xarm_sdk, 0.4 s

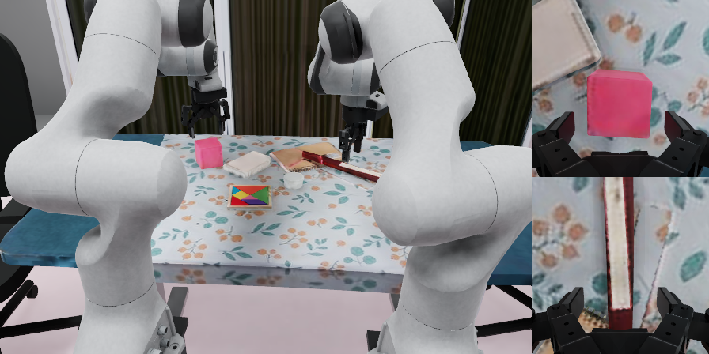R 688 -175 67, -1 0 -100, -87 49 1, 70. L 716 263 102, 0 -1 -100, -49 87 0, 85. Camera -532 -42 643, 87 9 -48, 10 -100 -1
right.set_servo_cartesian([688.0, -174.9, 66.6, 179.5, -0.3, -119.4])
right.set_gripper_position(702)
left.set_servo_cartesian([715.6, 263.2, 102.5, -179.8, -0.3, -150.8])
left.set_gripper_position(847)

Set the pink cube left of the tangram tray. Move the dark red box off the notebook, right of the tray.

right.set_servo_cartesian([690.6, -172.6, 45.4, 179.9, 0.0, -118.7])
right.set_gripper_position(699)
left.set_servo_cartesian([718.5, 261.1, 82.8, -179.8, -0.3, -152.7])
left.set_gripper_position(849)
